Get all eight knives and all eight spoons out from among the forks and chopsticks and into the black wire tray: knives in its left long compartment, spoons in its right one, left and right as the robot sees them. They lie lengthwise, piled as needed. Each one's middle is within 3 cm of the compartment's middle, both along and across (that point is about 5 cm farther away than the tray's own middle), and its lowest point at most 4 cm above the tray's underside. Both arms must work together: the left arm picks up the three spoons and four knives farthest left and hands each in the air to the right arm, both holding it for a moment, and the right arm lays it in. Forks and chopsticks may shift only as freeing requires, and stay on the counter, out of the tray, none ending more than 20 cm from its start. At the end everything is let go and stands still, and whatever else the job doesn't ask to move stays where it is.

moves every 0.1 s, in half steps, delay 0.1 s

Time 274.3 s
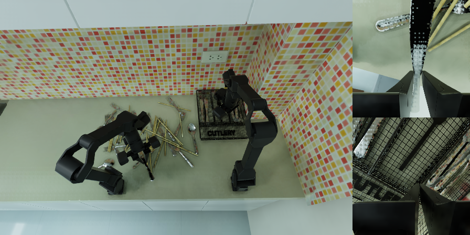C558 R560708389509599509579488560001 L457711323520589459588502548009

R515502540483422474500
R515500540485422474500
R521502537486434478500
R526504536488446480500
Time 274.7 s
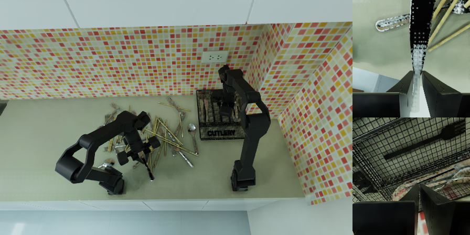C558 R564709397523597506528488595001 L457711323520589459588502548009

R540508532493466483500
R549510528497480484500
R553512525498488486500
R555514525498490488500
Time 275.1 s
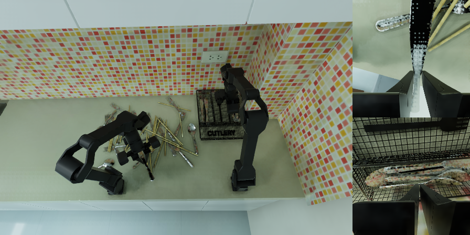C558 R571711403531595507506491599001 L457711323520589459588502548009

R544516521500494490500
R535518516501496492500
R519524507
R513528502
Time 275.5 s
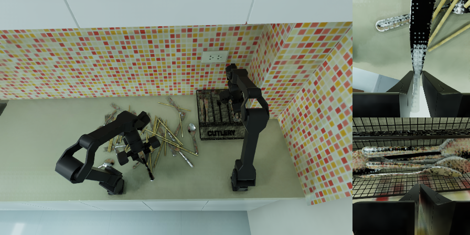C558 R580714407537592509500491600001 L457711323520589459588502548009

R508528501
R506526501
R504520501
R504514501
